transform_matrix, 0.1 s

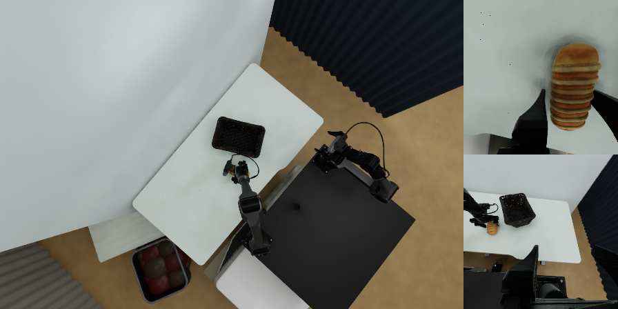R 102 -298 319, 77 -1 -64, 6 -99 8, 100. L 323 78 23, 8 3 -100, 31 -95 -1, 76. Camera 305 151 1414, 9 -9 -99, -75 -66 0
right matrix: 0.641 0.061 0.765 0.102 0.103 -0.995 -0.007 -0.298 0.761 0.083 -0.644 0.319; gripper: 0.100
left matrix: 0.948 0.309 0.079 0.323 0.307 -0.951 0.033 0.078 0.086 -0.007 -0.996 0.023; gripper: 0.076

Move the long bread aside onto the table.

left matrix: 0.946 0.315 0.081 0.324 0.313 -0.949 0.035 0.077 0.088 -0.008 -0.996 0.022; gripper: 0.033
